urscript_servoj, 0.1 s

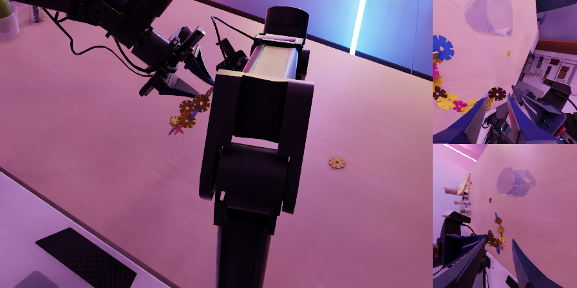R joints 26 86 68 -26 -25 45, 342 -57 180, 37 67 -65, -2 -69 -72, 44. L joints -32 91 68 -21 22 -73, 333 3 165, 34 -69 -64, 36 -54 76, 31. Camera -268 -476 707, 60 45 -66, 60 -80 0
servoj([0.4496, 1.5036, 1.1911, -0.4586, -0.4285, 0.7852]) # right
rq_move(126) # right
servoj([-0.5629, 1.5898, 1.1910, -0.3583, 0.3864, -1.2790]) # left
rq_move(164) # left

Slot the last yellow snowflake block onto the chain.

servoj([0.3516, 1.6797, 1.3948, -0.7605, -0.3805, 0.5952]) # right
rq_move(122) # right
servoj([-0.5715, 1.5624, 1.1467, -0.3164, 0.3768, -1.1160]) # left
rq_move(255) # left
